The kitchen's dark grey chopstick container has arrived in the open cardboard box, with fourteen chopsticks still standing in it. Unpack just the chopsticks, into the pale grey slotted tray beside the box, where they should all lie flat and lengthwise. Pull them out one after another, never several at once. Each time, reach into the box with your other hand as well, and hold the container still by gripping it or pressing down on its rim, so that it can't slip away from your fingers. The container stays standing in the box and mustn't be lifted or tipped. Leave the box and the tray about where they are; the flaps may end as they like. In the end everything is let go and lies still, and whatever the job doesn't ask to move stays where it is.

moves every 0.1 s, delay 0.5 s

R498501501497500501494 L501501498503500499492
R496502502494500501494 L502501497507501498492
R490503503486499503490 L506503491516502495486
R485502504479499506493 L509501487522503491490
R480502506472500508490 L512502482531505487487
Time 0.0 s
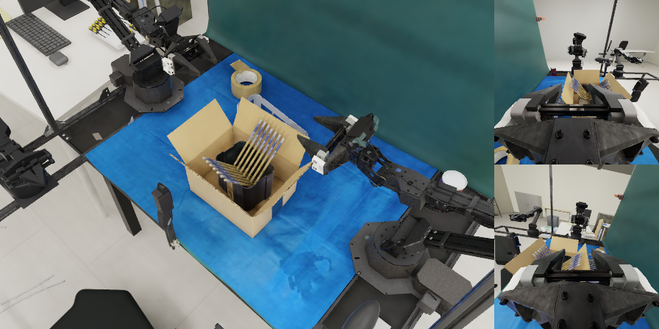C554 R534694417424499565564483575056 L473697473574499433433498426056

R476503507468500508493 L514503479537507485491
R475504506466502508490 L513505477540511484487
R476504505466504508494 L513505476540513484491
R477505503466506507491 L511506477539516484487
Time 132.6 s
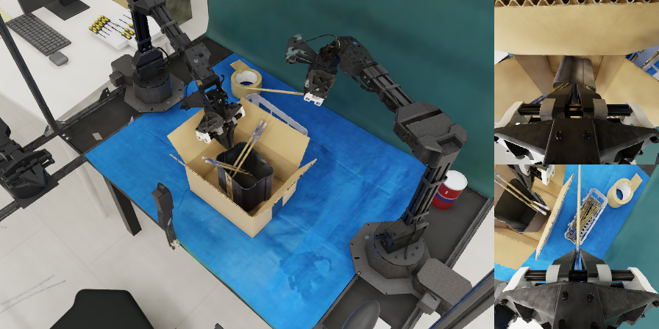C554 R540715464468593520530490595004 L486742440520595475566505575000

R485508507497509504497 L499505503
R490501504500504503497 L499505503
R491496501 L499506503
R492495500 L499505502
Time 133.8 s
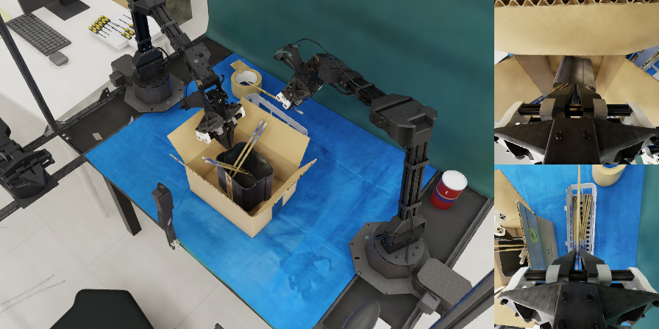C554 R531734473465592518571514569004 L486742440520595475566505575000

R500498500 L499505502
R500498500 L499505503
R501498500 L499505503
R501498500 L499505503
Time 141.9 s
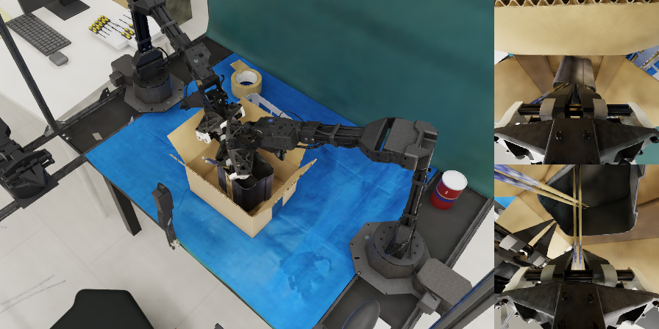C554 R479734420448583521518534408015 L486742440520595475566505575000

R502503499 L499505502
R502503499 L499505503
R501502499 L499505503
R501502499 L499505503
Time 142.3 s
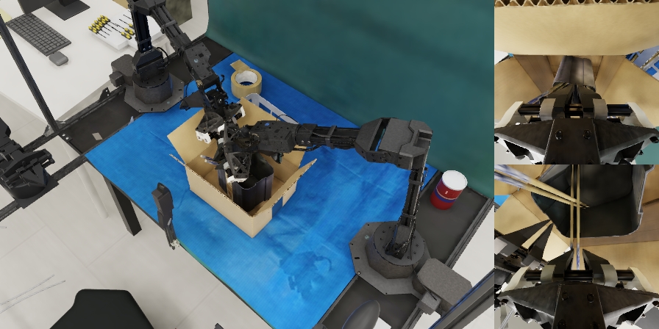C554 R478736420448583521518535408015 L486742440520595475566506575000

L499506503
L498506502
L499505503
L499505502
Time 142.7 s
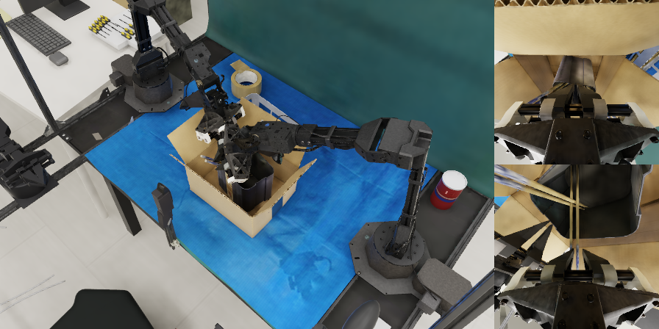C554 R478737420448583521518534408015 L486742440520595475566506575000

L499505503
L499505503
R500499500500501500485 L499505503
R500499501500501500485 L499506503
R500499500500500500495 L499505503
L499506503
L499506503
L499505503
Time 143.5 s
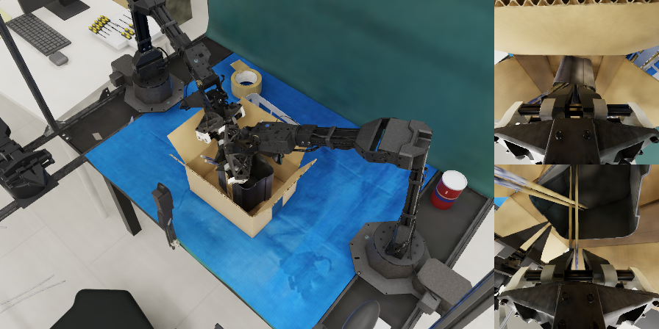C554 R479737419449583521518534408010 L486742440520595475566506575000

R497493499 L499505503
R495487496 L499505503
R490472494 L499505503
R485460490 L499505503
R482449486 L498506502
R482441483 L499505503
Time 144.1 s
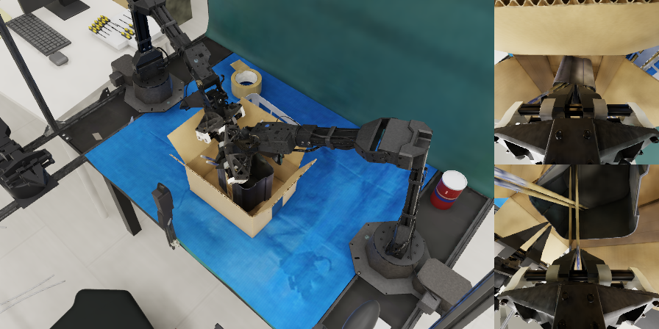C554 R479737419449584521518534408004 L486742440520595475566506575000

R489437484504496499497 L499505502
R496436487507493496497 L499505503
R508437499513486492497 L499505502
R516439509517480489497 L499506503
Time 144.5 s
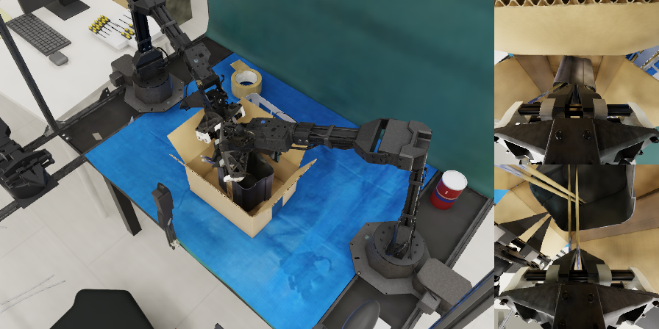C554 R477733417451585520518532407004 L486742440520595475566506575000

R526449523520477488497 L499505503
R533458531520476488497 L498506502
R539474543519475490497 L498506502
R543484550517474491497 L499505503
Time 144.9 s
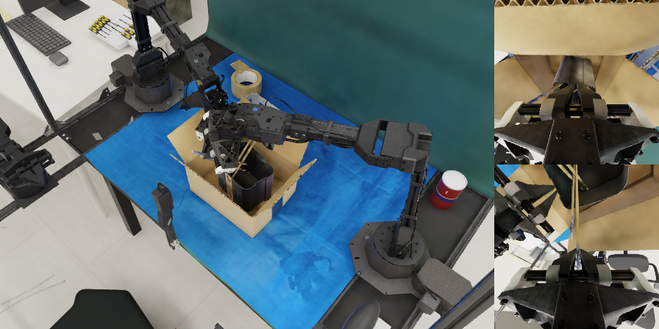C554 R473714411455587520526535410004 L486742440520595475566506575000

R546500553515473491497 L499505503
R547511553513472492497 L499505503
R547517552511472493497 L499505503
R546520552510473493497 L499505503
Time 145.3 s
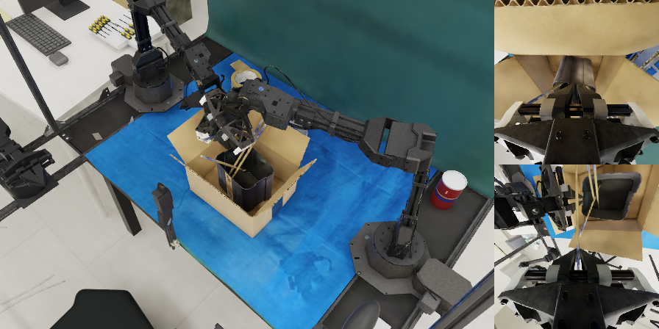C554 R481702417462589526559545433004 L486742440520595475566505575000

R546521551510472493497 L499505503
R545523551510472493497 L499505503
R543530551510472492497 L499506503
R542534550510472491497 L499506503
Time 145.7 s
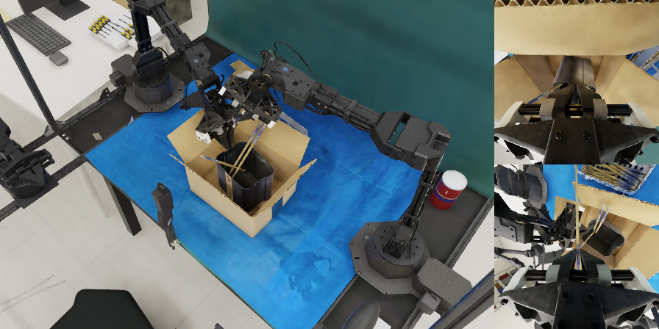C554 R496704434463589527584544470004 L486742440520595475566505575000

R537537544509473491497 L499505503
R534539540509474492497 L499505503
R527536532507478493497 L499505503
R522530526506482495497 L499505502
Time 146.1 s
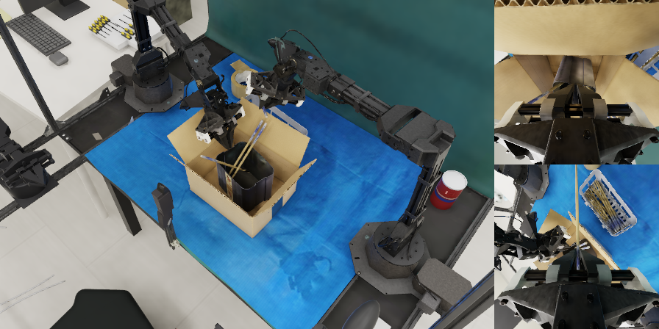C554 R510711450463589525593537505004 L486742440520595475566505575000

R514521517504488497497 L499505503
R510514512503493498497 L499505502
R506506507502497500497 L499505503
R504502504 L499505503
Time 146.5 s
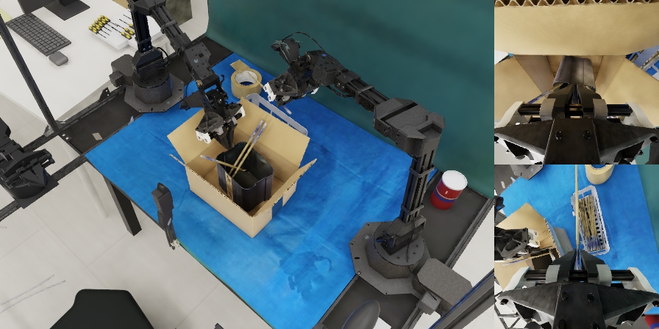C554 R524726467465591522585521548004 L486742440520595475566506575000

R503499503 L499505502
R502499502 L499505503
R502499502 L499505503
R503499503 L499505503
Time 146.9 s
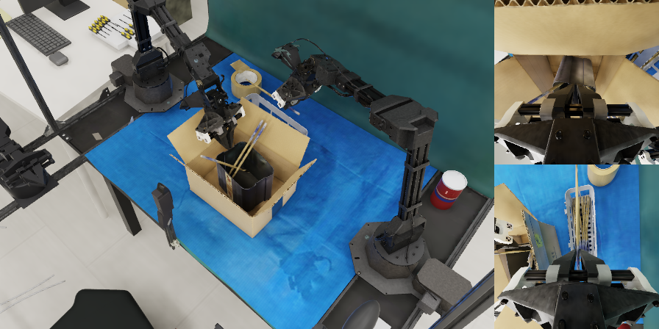C554 R529733472466592521577514562004 L486742440520595475566506575000

R503499502 L499506503
R502499502 L499505503
L499505503
L499505502
L499505503
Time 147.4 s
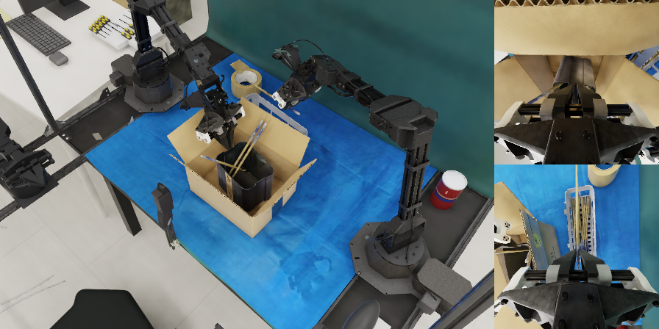C554 R529734473466592521577514562004 L486742440520595475566506575000

L499505503
L499505503
R501506499499500499497 L499505503
R502514499498500498497 L499505503
R504532497496500496497 L499505503
R506546496494500495497 L499505503
R503552495494500494497 L499505503
R500551496495500494497 L499506503
R497545496499499496497 L498506502
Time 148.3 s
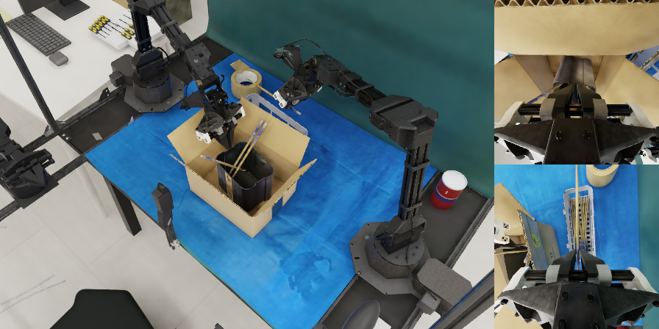C554 R530734473466592521577515562004 L486742440520595475566506575000

R495540496503499499497 L499505503
R493533495507499501497 L499505503
R493529495509499503497 L499506503
R494522496508498503497 L499505502
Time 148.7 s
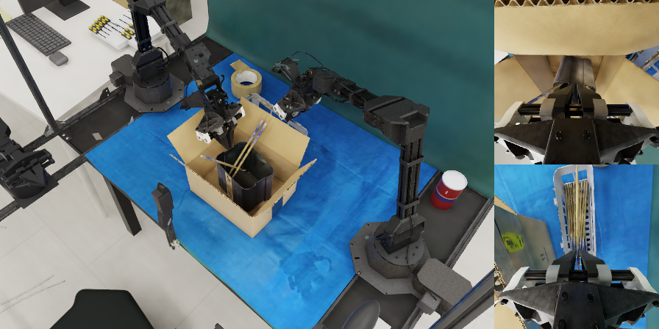C554 R531749472471594516578514561004 L486742440520595475566505575000

R494516497506499502497 L499505502
R495510496503499501514 L499505502
R494505496501499501512 L499505503
R495504495500499500509 L499505503
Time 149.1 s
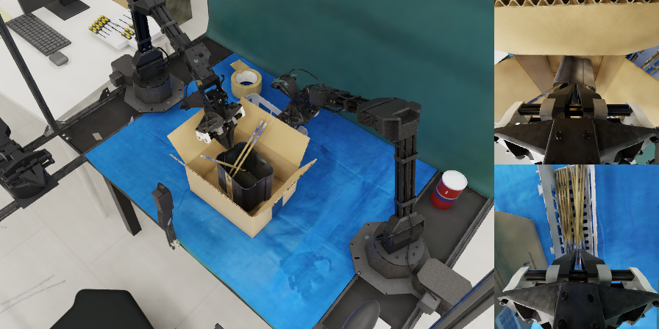C554 R532762472472594521579510561004 L486742440520595475566505575000

R495503495 L499505502
R495503495 L499505503
R496503495 L499505503
R497495496 L499505503
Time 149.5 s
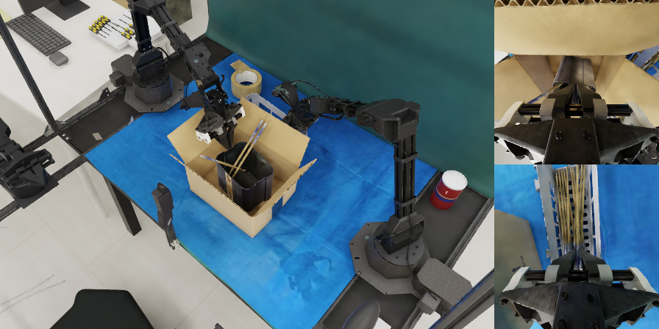C554 R531766473469591528578508561010 L486742440520595475566505575000

R499487499 L499506503
R501467502 L499505503
R501447507 L499505503
R505435513504494500500 L499505503
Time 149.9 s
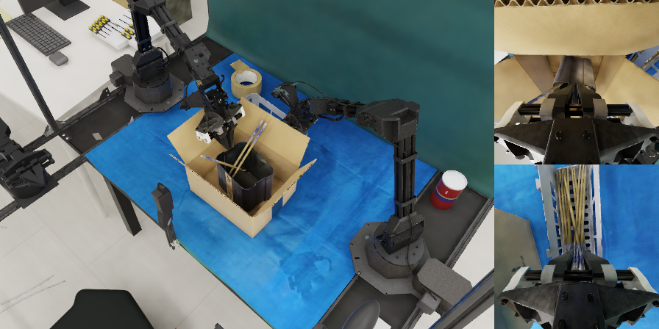C554 R531766472469591528578508562014 L486742440520595475566505575000

R510436516504488499500 L499506503
R510438511506480494500 L499505503
R506439504508475489500 L499505503
R496440492511470486500 L498506502
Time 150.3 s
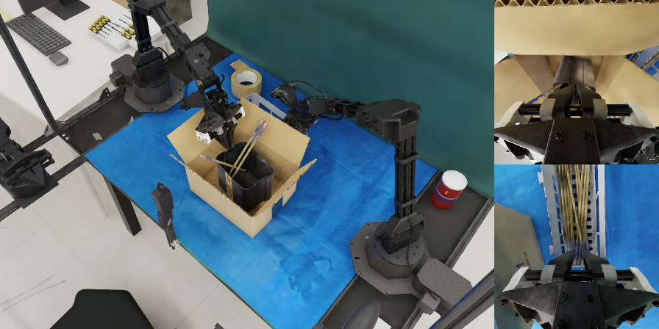C554 R531763470471593524578508562014 L486742440520595475566505575000

R488443483512468485500 L499505502
R482446477513468485500 L499505502
R481448476513468485500 L499505503
R482452475513468484500 L499505503
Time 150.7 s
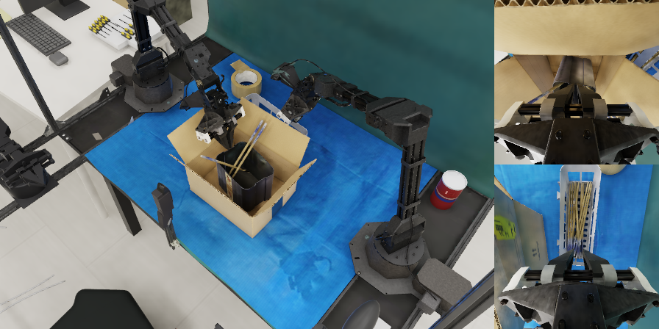C554 R533746472472594521565503576014 L486742440520595475566505575000

R482455474513469484500 L499505503
R480462472514469484500 L499505503
R478468470514468484500 L499505503
R477479469513468484500 L499506503
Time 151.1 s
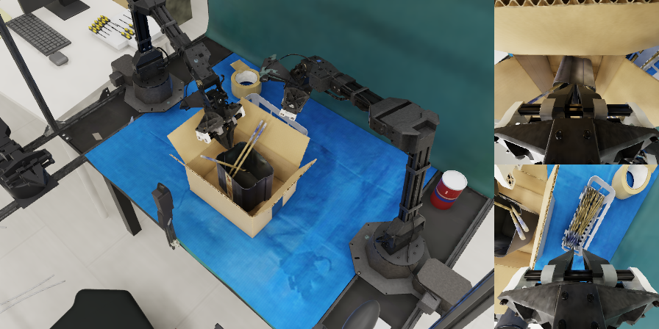C554 R530731466482596522530484594014 L486742440520595475566505575000

R478489467513469483500 L499506503
R478499466512469482500 L499505503
R478503467512469483500 L499505502
R480508472512471484500 L499505503
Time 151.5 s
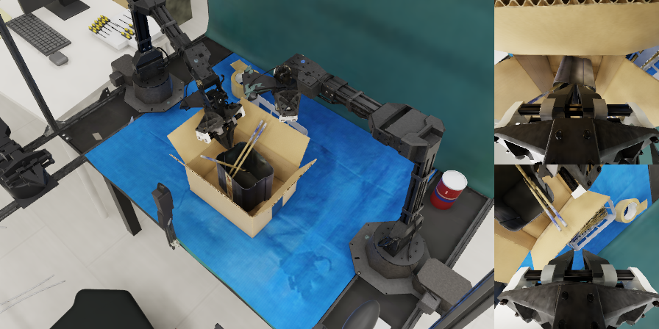C554 R523720457492595530486469594014 L486742440520595475566505575000

R482512477511474486500 L499505502
R486518490508480490500 L499505502
R490524500506486492500 L499505503
R495523508504493495500 L499505502
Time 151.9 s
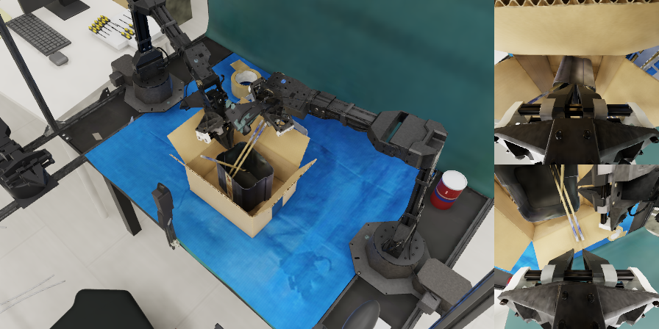C554 R514718445498591541444465575014 L486742440520595475566505575000

R499519510502497497500 L499505502
R501510507 L499505503
R502505505 L499505502
R503503505 L499505503
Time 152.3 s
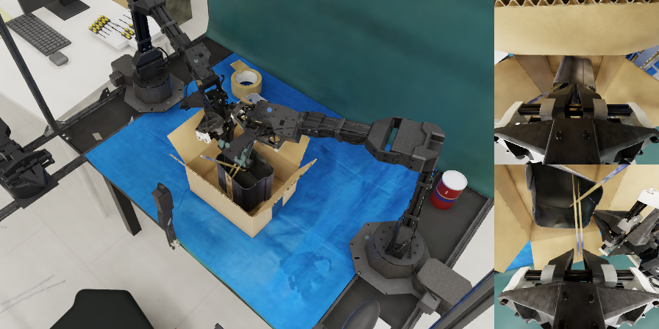C554 R506723437498586550420468551014 L486742440520595475566505575000

R504502505 L499505503
R504501505 L499505502
R504501505 L499505503
R503501504 L499505503
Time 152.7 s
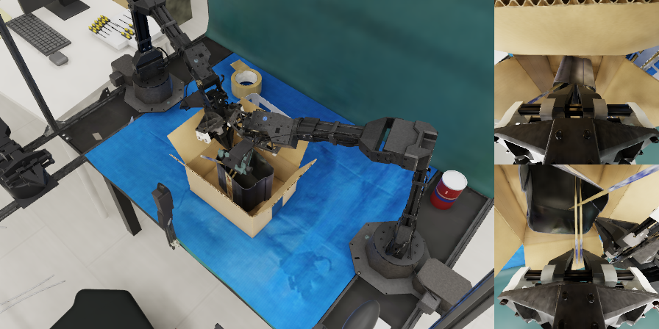C554 R505728439497585552417469546014 L486742440520595475566505575000

R502501502 L499505503
L499505502
L499505503
L499505503
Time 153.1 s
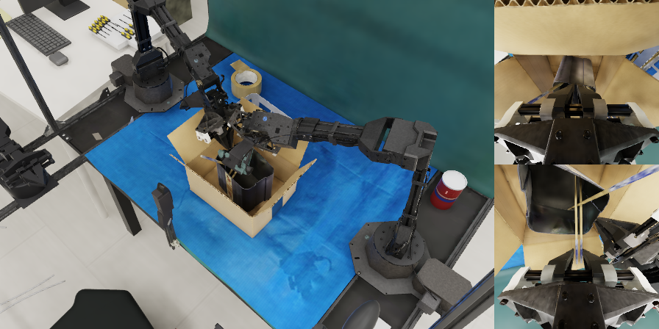C554 R505729439497585552417469546014 L486742440520595475566505575000

L499506503
L499505503
R501506503 L499505503
R502512506 L499506503
R503517509 L499505503
R503519510 L499505503
R502515507 L499505503
R501512505 L499505503
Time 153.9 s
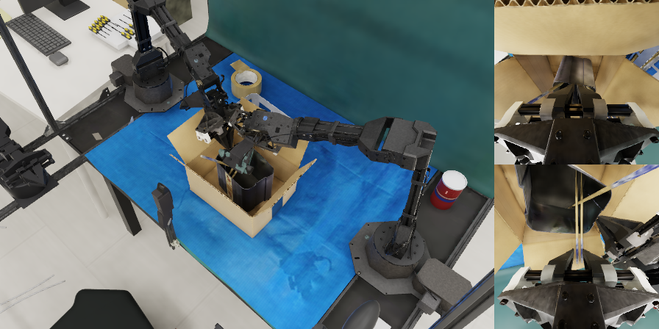C554 R506729440498585553417470546014 L486742440520595475566505575000

R501507502 L499506503
R500504500 L499505502
L499505503
L499505502
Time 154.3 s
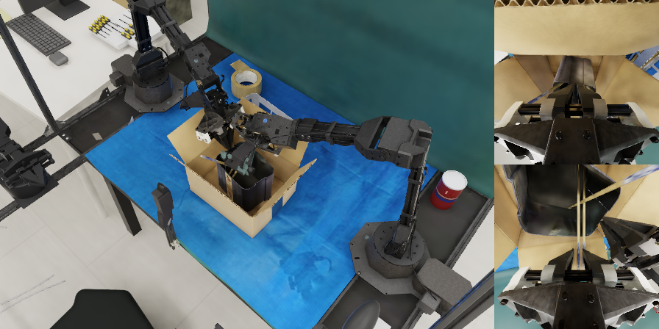C554 R507735443498585553416470546014 L486742440520595475566505575000

L499506503
L499505503
L499506503
L499506503
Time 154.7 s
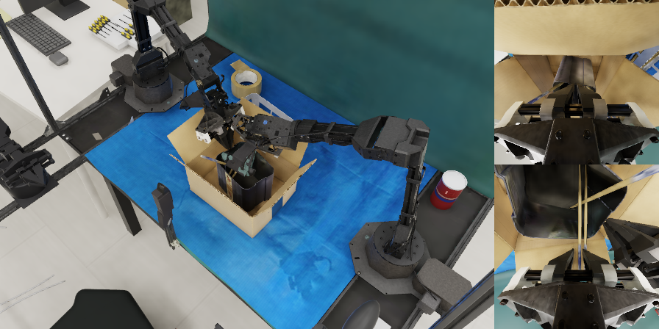C554 R507737444498585553416470546014 L486742440520595475566505575000

L498506503
L499505503
L498506503
L499505503
L499505502
L499506503
R500499500500500500485 L499505503
R500499500500500500485 L499505503
R500500500500500500495 L499505503
L499505503
L499505502
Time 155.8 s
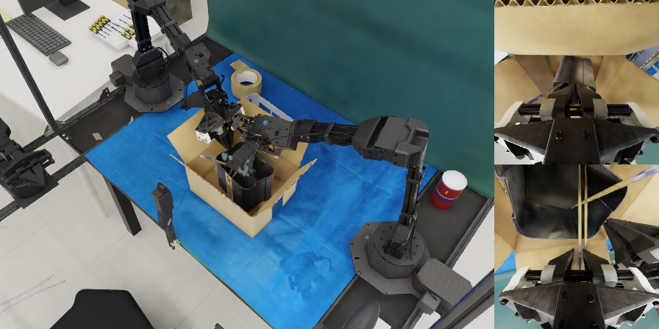C554 R507737444498585553417470546014 L486742440520595475566505575000

L499505502
R502494502 L499505503
R504487504 L499505503
R509474507 L499505502
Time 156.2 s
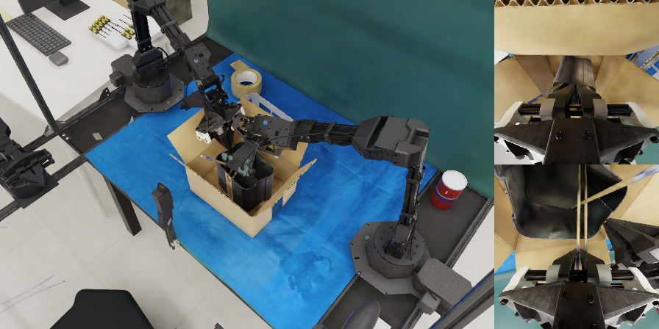C554 R507737444498585552417470546004 L486742440520595475566505575000

R513461512 L498506502
R518448515501501503497 L499505503
R519443514501501503497 L499505503
R524443511498504506497 L499505503
R528446509496508509497 L499506503
R535452510492515515497 L498506502
R539458510489520520497 L499505503
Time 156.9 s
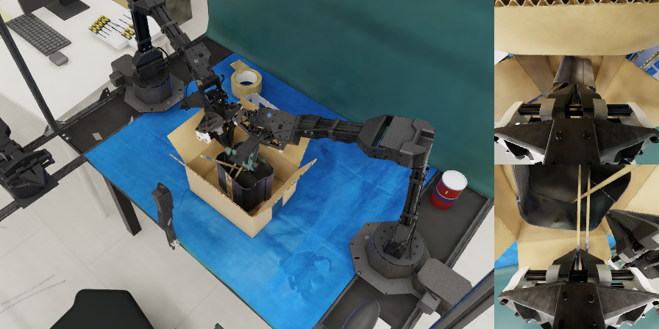C554 R511731445500586551416473546004 L486742440520595475566505575000

R541465511488523523497 L498506503
R540468511487525524497 L499506503
R535473510487525524497 L499506502
R532476510487526524497 L499506503
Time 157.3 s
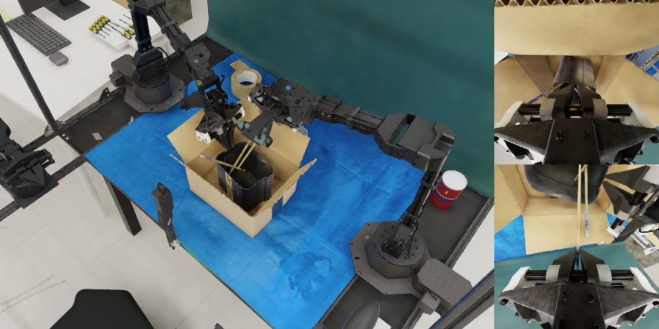C554 R520716449499588547421471553004 L486742440520595475566505575000

R522483511488526524497 L499505503
R514488512489527522497 L499505503
R501501515489528519497 L499506503
R491513518488530516497 L499506503
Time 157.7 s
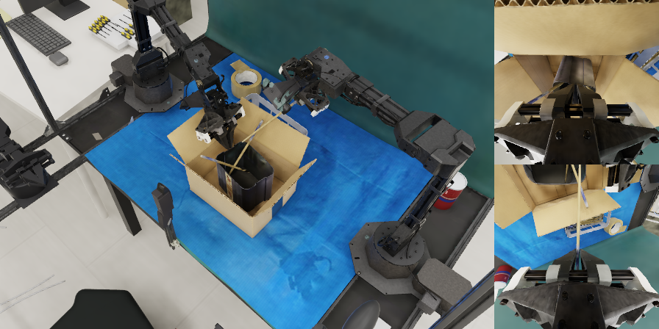C554 R535707453489593534448465578004 L486742440520595475566505575000

R483526521488530514497 L499505503
R480531522488531512497 L499506503
R479535523488531511497 L498506502
R478538522487530511497 L498506502
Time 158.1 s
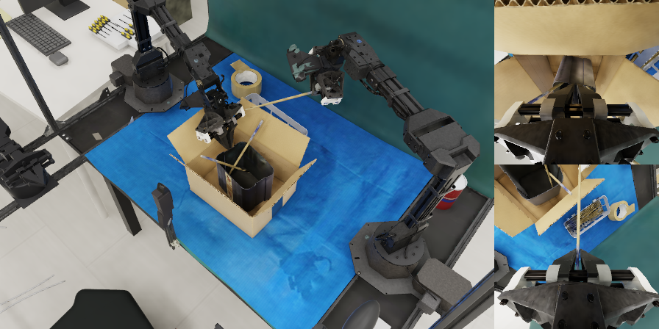C554 R544704457475593525487471595004 L486742440520595475566505575000

R477537521488529510497 L499505502
R477534520489528510497 L499505503
R479527517492523509497 L499505503
R480521514494518508497 L499506503
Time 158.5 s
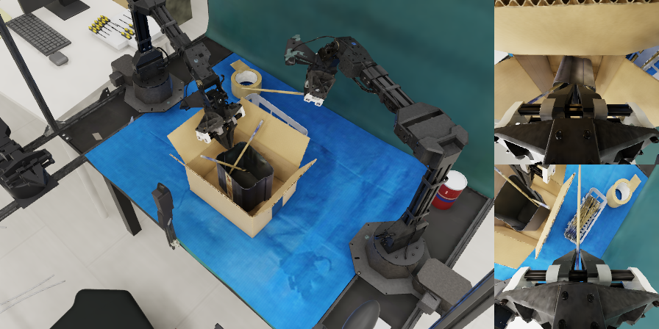C554 R540714463470593522529487595003 L486742440520595475566505575000

R483511510497512506497 L499505503
R486505507498507504497 L499505503
R489497505500503503497 L499506503
R491494503 L499506503
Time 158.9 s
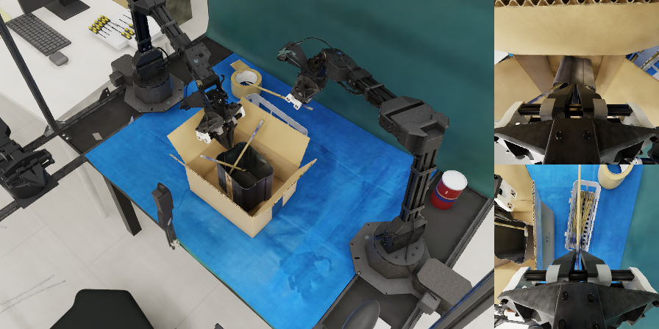C554 R535729470468593519563506577003 L486742440520595475566505575000

R492493502502500502497 L499505503
R492493502502499502497 L499505503
R492493502502499502497 L499505503
R494495501 L499506503
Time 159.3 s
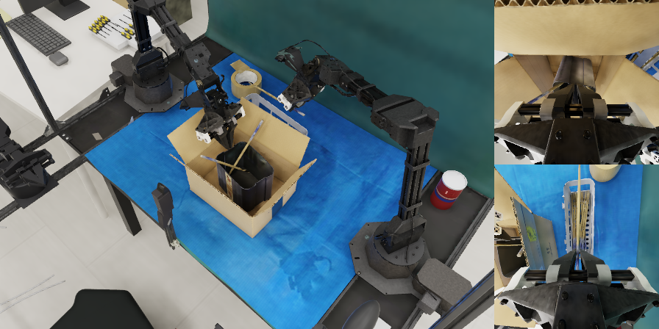C554 R532735472467593518573513566003 L486742440520595475566505575000

R496496501 L499506503
R499498500 L499506503
R499498501 L498506503
L499506503
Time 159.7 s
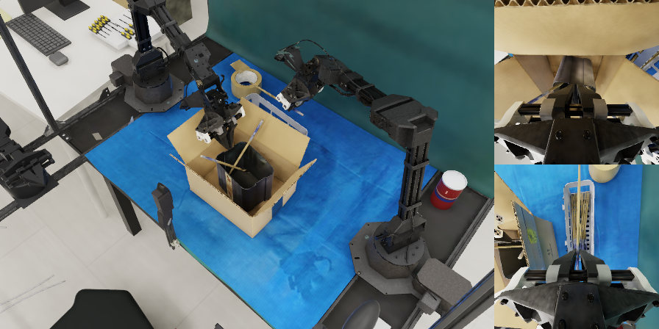C554 R531735473466592518574514565003 L486742440520595475566505575000

L499506503
L499505503
L499505503
L499505503
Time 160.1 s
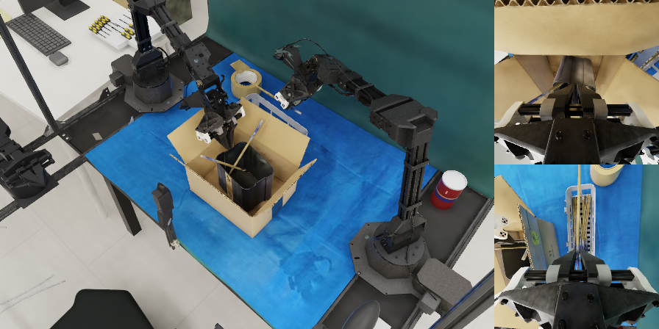C554 R530734473465592519574514566003 L486742440520595475566505575000

L499505503
L499505503
R501507499499499499497 L499506503
R502513498 L499506503
R502532496496498497497 L499505503
R504549493493497495497 L499505503
R502556491493497494497 L499505503
R501555491494498493497 L499505502
R500549493499499496497 L499506503
R499543494503499498497 L499505503
R501537496506500501497 L499505503
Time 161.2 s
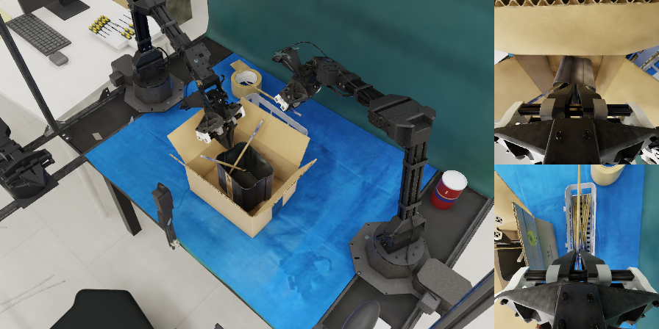C554 R530739473466592518573514567003 L486742440520595475566506575000

R501533495508500503497 L499505503
R501526495506500503497 L499506503
R501521495505500502497 L499505503
R501515494501500501517 L499506503
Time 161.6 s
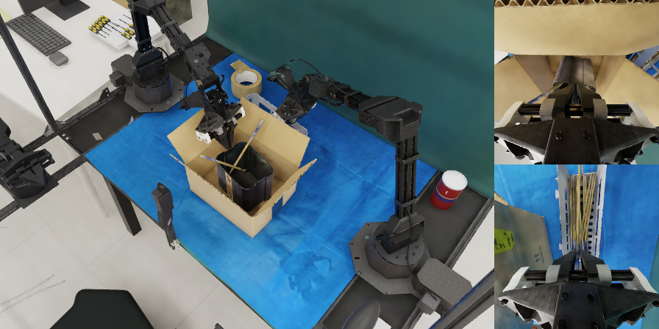C554 R530753472470595513572513568003 L486742440520595475566506575000

R502511495499500500517 L499505503
R503508494498500499513 L498506502
R503508495 L499505503
R503508495 L499505502
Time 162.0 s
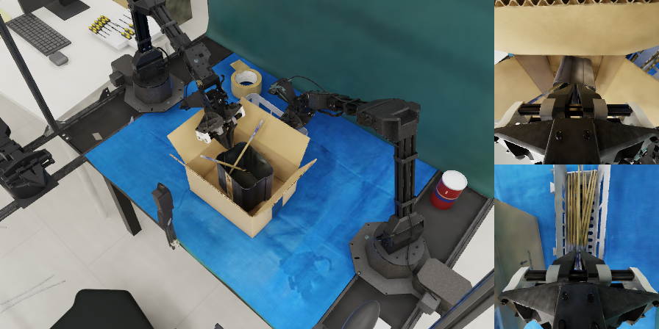C554 R529763472467592523571508570003 L486742440520595475566506575000

R503508495 L499506503
R503506496 L499505503
R503496498 L499505503
R502486500 L498506502
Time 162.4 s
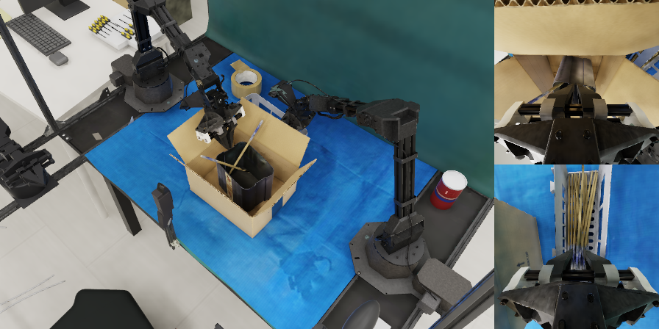C554 R528764472465590525571508570019 L486742440520595475566506575000

R503466503 L499506503
R503446508 L499506503
R506434514500504505500 L499505503
R509434517497508508500 L499505503
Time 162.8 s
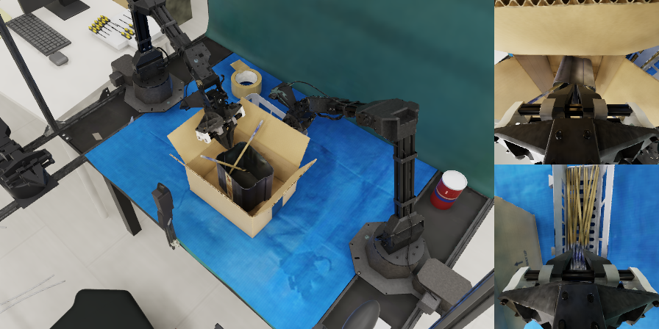C554 R529766471466591524571508570019 L486742440520595475566506575000

R506435509493518511500 L499505502
R500433499490526513500 L499505503
R487434487489530514500 L499505503
R481437480489531514500 L499505503
